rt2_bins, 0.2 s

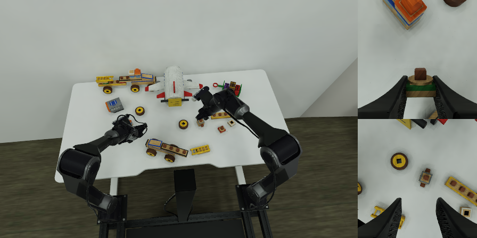R 347 -129 191, 31 17 -94, 58 -81 4, 43. L 317 205 69, 35 -4 -94, 43 -88 20, 31. Camera -145 19 1007, 50 -3 -87, -7 -100 -1

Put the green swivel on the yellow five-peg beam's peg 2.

0 128 128 128 128 128 128 143 127 122 132 131 116 102 255
